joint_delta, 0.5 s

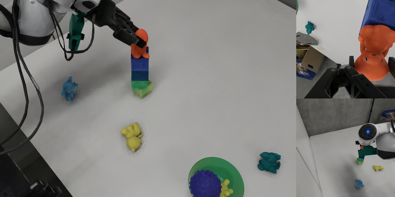R joints 59 36 -38 -111 -44 144 93, 659 165 275, 49 -54 -69, 54 81 -24, 58. Camera 283 -246 831, 38 38 -84, 71 -70 0

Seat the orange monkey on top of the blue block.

R500501500500500500502529
